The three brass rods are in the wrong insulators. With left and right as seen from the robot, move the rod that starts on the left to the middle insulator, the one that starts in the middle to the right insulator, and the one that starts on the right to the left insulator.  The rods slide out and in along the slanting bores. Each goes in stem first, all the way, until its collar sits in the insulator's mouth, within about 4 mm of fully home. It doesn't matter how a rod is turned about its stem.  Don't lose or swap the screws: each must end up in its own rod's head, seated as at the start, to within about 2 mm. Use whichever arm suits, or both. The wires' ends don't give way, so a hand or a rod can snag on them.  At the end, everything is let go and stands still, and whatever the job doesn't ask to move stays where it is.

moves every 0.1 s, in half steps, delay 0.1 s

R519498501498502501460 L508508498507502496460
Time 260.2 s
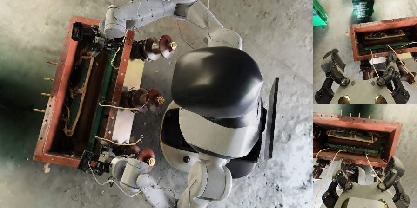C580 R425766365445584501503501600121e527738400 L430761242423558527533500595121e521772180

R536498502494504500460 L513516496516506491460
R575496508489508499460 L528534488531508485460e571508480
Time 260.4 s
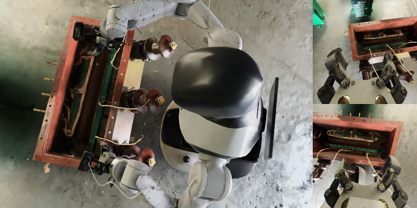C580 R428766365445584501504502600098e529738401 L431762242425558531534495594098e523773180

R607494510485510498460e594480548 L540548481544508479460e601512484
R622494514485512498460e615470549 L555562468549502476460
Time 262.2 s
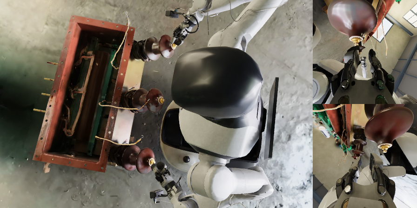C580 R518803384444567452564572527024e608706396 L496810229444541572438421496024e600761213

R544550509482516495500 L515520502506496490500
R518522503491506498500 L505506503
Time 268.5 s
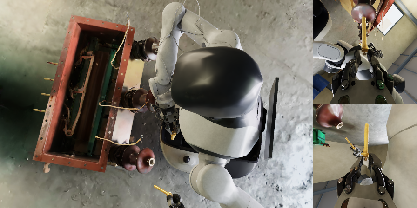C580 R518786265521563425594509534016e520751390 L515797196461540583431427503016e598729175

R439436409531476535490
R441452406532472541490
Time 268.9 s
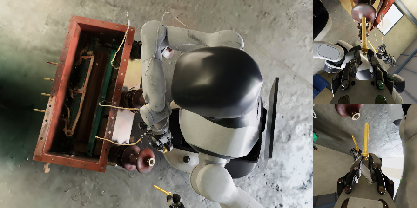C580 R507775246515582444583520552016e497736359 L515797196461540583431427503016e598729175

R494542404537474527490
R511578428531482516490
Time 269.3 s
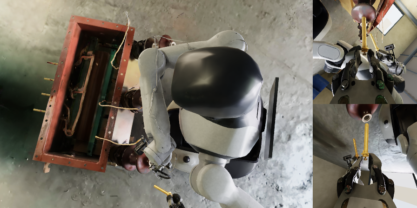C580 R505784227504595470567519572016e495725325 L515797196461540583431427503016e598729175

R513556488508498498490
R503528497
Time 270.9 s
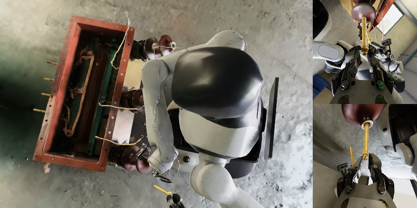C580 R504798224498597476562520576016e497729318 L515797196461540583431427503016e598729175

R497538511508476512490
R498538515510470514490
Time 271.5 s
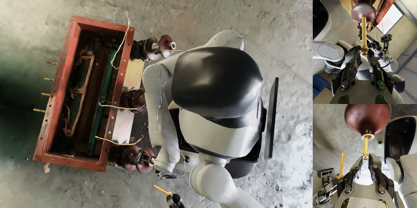C580 R501809227487597481538522590016e499733315 L515797196461540583431427503016e598729175

R480540510498502515490
R480532512494504514490
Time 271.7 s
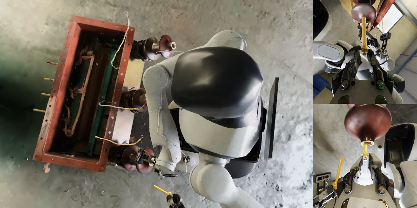C580 R499814227481596481536525590016e499735315 L515797196461540583431427503016e598729175

R487522512494504508490
R493514510495502504490
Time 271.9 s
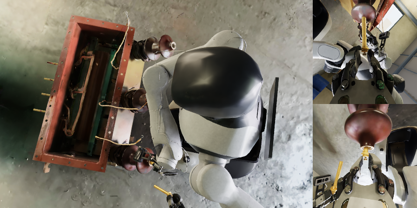C580 R497816228476595480536528589016e499736316 L515797196461540583431427503016e598729175

R495504504
R499502502
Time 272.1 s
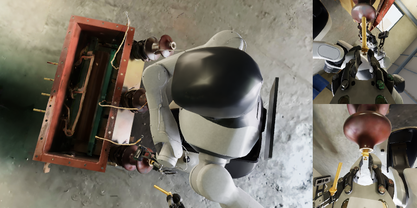C580 R496817229475594478536530588016e498737318 L515797196461540583431427503016e598729175

hold
hold
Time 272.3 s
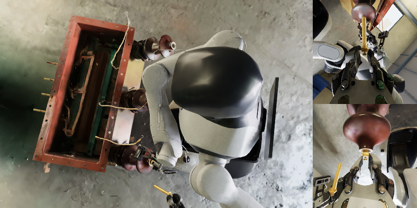C580 R496817229475594478536531588016e498737318 L515797196461540583431427503016e598729175

R497502503498502499490
R495504504496504499490
R493506504494506502490
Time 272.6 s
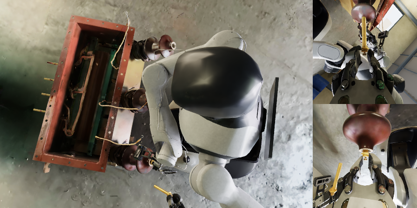C580 R496818229475594477537532587016e498738319 L515797196461540583431427503016e598729175

R494506502494506502490
R495506504e502530516
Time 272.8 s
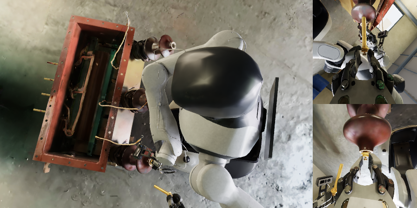C580 R495818229474593475538534586016e498739320 L515797196461540583431427503016e598729175

R495504504498504501490e504532515
hold
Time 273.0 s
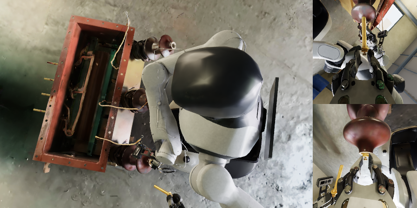C580 R494819229473593475539535585016e498741321 L515797196461540583431427503016e598729175

hold
hold
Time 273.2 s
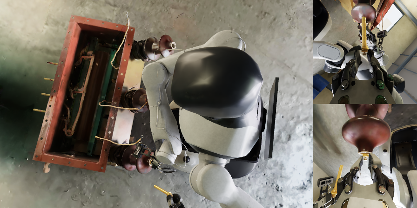C580 R495819229473593475540535585016e499743321 L515797196461540583431427503016e598729175

hold
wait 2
R500500500500500500514
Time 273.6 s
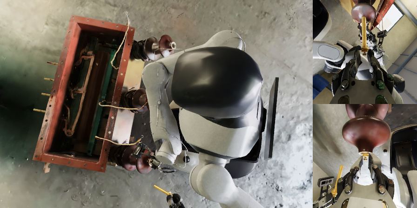C580 R495819229473593475540535585016e499743322 L515797196461540583431427503016e598729175

R500500500500500500508
R500500500500500500505
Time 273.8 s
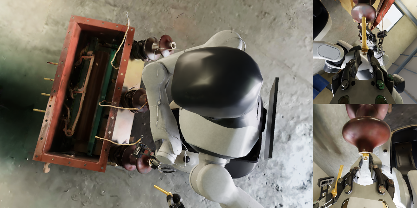C580 R495819229473593475540535585021e499743322 L515797196461540583431427503016e598729175

hold
hold
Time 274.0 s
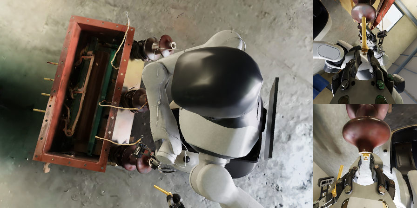C580 R495819229473593474540535585024e499743322 L515797196461540583431427503016e598729175

hold
R504498499502496499500
R508494500506494498500
R521486492510494491500
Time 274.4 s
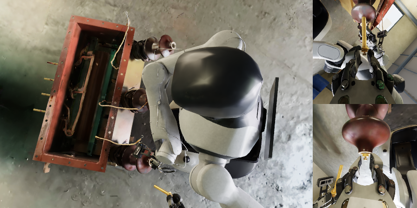C580 R495819230474593475539534586024e499742321 L515797196461540583431427503016e598729175

R529478486513494488500
R539488475503506481500
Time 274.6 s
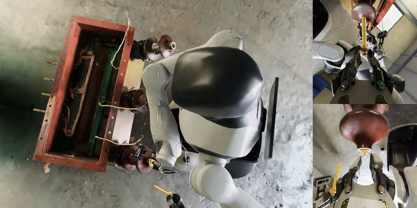C580 R498818229478595479539528588024e499742319 L515797196461540583431427503016e598729175

R545502467491520474500
R548526470483536469500
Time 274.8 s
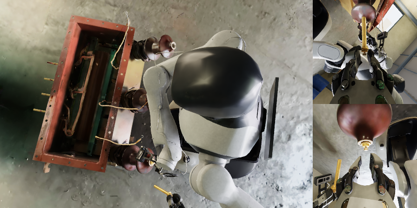C580 R502817226485597479545525586024e500742317 L515797196461540583431427503016e598729175

R551542473480546466500
R547552489478548467500e529590536
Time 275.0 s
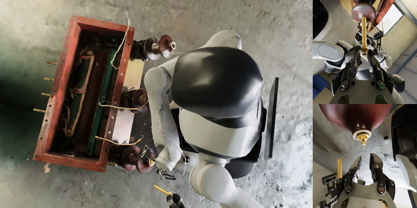C580 R507819223492596474560526576024e502747317 L515797196461540583431427503016e598729175

R541552499477548469500e533596551
R540548518474544466500
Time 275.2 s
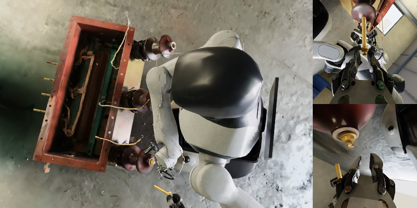C580 R510825222497594467575524561024e504756322 L515797196461540583431427503016e598729175

R534544532468542467500
R517540562465542472500
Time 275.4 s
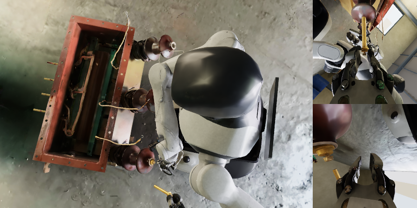C580 R514829224501590456587521545024e507764330 L515797196461540583431427503016e598729175

R516532581461538473500
R508526597459536478500
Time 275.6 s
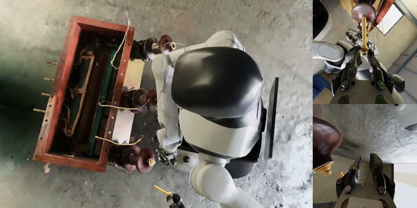C580 R515833230502582444594517529024e512770344 L515797196461540583431427503016e598729175

R505524609458536485500
R504522611460536492500e605512647
